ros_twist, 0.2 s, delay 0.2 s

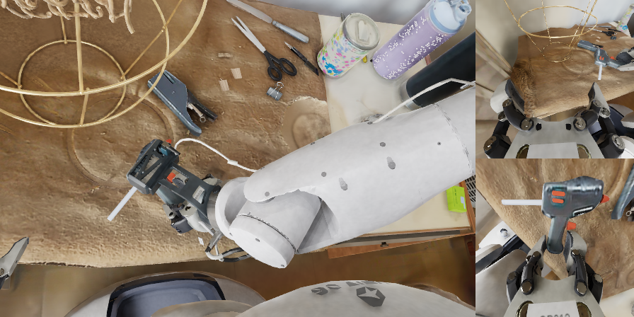R 288 76 72, 29 33 -90, 78 -62 2, 33. L 251 339 154, 92 -28 -27, -29 -96 1, 126. Camera 148 188 719, 30 -32 -90, -10 -95 30

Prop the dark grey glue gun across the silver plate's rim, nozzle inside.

right_twist: {linear: {x: 0.004, y: -0.134, z: 0.009}, angular: {x: 0.00, y: -0.05, z: -0.01}}
right_gripper: {position: 0.000}
left_twist: {linear: {x: 0.000, y: 0.000, z: 0.000}, angular: {x: 0.00, y: 0.00, z: 0.00}}
left_gripper: {position: 0.126}
